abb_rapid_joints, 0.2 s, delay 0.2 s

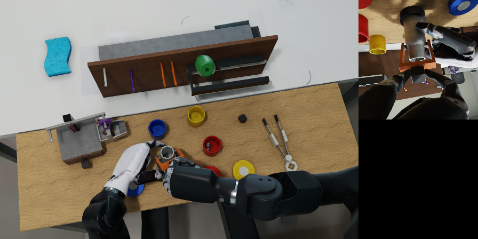R joints -50 -31 60 -33 -81 -12 30, 358 47 136, 74 27 -61, -24 96 14, 19, tips 6 97 172, 8 136 185, -6 95 121, -25 98 124, -43 98 120. L joints -13 -1 5 -25 53 16 -61, 396 66 49, -5 -83 -56, 100 -8 1, 44, tips 4 110 164, 5 176 168, 14 112 108, 34 115 106, 51 120 104. Camera 182 60 1021, 31 -4 -95, -13 -99 0
T_ROB_R: MoveAbsJ [-49.9,-30.6,60.3,-33.5,-81.1,-12.4,29.7], vmax, fine, tool0;
T_ROB_R: g_MoveTo 19.3;
T_ROB_R: Set_thumb [6.4,97.1,171.6];
T_ROB_R: Set_index [8.4,136.1,185.3];
T_ROB_R: Set_middle [-6.4,94.5,120.7];
T_ROB_R: Set_ring [-24.5,97.9,123.8];
T_ROB_R: Set_little [-42.9,98.3,119.8];
T_ROB_L: MoveAbsJ [-13.1,-1.3,5.4,-24.8,52.7,15.7,-60.7], vmax, fine, tool0;
T_ROB_L: g_MoveTo 44.0;
T_ROB_L: Set_thumb [4.3,110.3,164.2];
T_ROB_L: Set_index [4.9,176.5,167.7];
T_ROB_L: Set_middle [13.8,112.1,108.0];
T_ROB_L: Set_ring [34.4,115.3,106.0];
T_ROB_L: Set_little [51.3,119.6,104.3];

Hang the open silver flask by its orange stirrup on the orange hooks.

T_ROB_R: MoveAbsJ [-56.6,-31.7,62.2,-29.3,-74.3,-8.6,29.0], vmax, fine, tool0;
T_ROB_R: g_MoveTo 0.0;
T_ROB_R: Set_thumb [6.6,97.1,171.6];
T_ROB_L: MoveAbsJ [-12.8,-1.6,4.6,-25.0,52.0,15.4,-61.3], vmax, fine, tool0;
T_ROB_L: g_MoveTo 0.0;
T_ROB_L: Set_thumb [4.3,110.1,164.2];
T_ROB_L: Set_index [5.0,175.9,167.8];
